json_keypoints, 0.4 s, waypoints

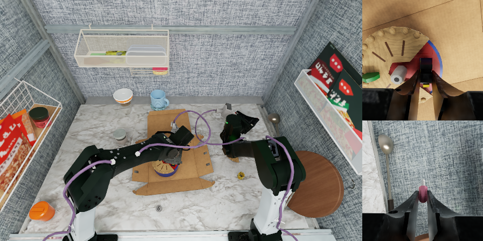R 463 -381 178, 71 -71 -3, -16 -20 97, 13. L 317 1 67, 48 -7 -88, -18 -98 -2, 16. Camera -76 -17 806, 65 -2 -76, -2 -100 1
{"right": {"points": [378.5, -295.8, 181.4, 466.1, -377.3, 162.5, 460.8, -383.8, 194.1]}, "left": {"points": [260.0, 9.0, 171.9, 313.9, -17.3, 66.4, 320.4, 18.5, 67.1]}}

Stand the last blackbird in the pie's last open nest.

{"right": {"points": [378.6, -295.8, 181.3, 465.1, -378.5, 168.7, 461.8, -382.5, 188.0]}, "left": {"points": [260.1, 8.4, 184.6, 312.4, -27.1, 79.4, 321.8, 24.0, 79.6]}}
